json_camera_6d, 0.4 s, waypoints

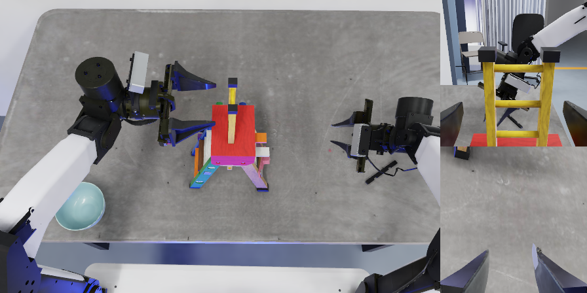R 286 -31 822, -58 -10 81, 11 -99 -4, 33. L -19 -76 598, 100 2 0, -1 90 -43, 77. Camera 839, 0 -41 -91
{"right": {"position": [0.286, -0.031, 0.822], "rotation": [-0.806, -0.066, -0.589, 0.113, -0.993, -0.043], "gripper": 0.033}, "left": {"position": [-0.019, -0.076, 0.598], "rotation": [0.005, -0.428, -0.904, -0.015, 0.904, -0.428], "gripper": 0.077}}

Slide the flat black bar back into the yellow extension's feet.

{"right": {"position": [0.367, -0.015, 0.833], "rotation": [-0.929, 0.185, -0.321, -0.205, -0.978, 0.031], "gripper": 0.032}, "left": {"position": [-0.020, -0.076, 0.590], "rotation": [-0.005, -0.414, -0.910, -0.023, 0.910, -0.413], "gripper": 0.077}}
